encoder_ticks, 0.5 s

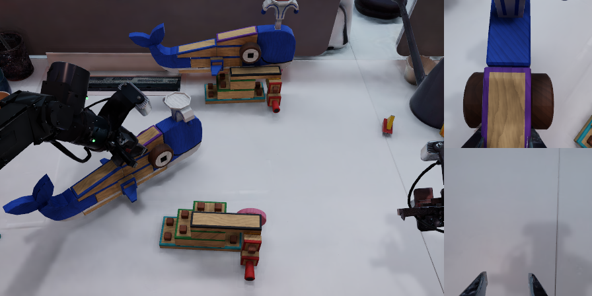R joints -11 74 60 -40 -9 -13, 342 -335 168, 57 6 -82, 11 -99 0, 30. L joints -7 114 95 -38 27 35, 490 164 136, 41 -52 -75, -77 -64 2, 31. Camera 6 2 707, 64 0 -77, 1 -100 1
1926,2886,2728,1591,1943,1896,30,1971,3341,3133,1619,2352,2449,31

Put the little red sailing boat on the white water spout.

1926,2886,2728,1591,1943,1896,30,1922,3316,3209,1478,2445,2591,18
